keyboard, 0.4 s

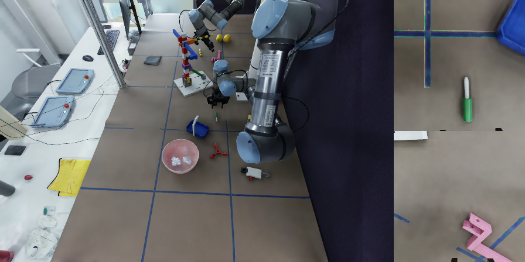R 105 900 1441, 45 89 5, -44 17 88, 37. L 116 931 851, 0 100 0, -100 0 -1, 57. Camera 1016, -1 82 58, 100 2 0

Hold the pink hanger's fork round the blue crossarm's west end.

R> a1 f11 w9 i3 e8 l5
